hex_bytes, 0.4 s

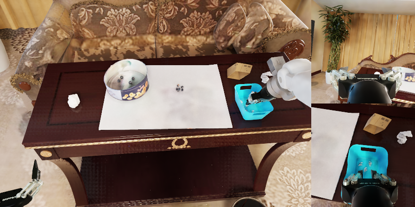R 384 736 643, -9 90 42, 98 0 21, 25. L -387 616 313, -22 -5 97, 97 -8 22, 103. Camera 765, 0 75 66, 100 0 0

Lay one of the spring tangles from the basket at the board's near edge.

7FB7FD882800800800C1D800800800800800800000
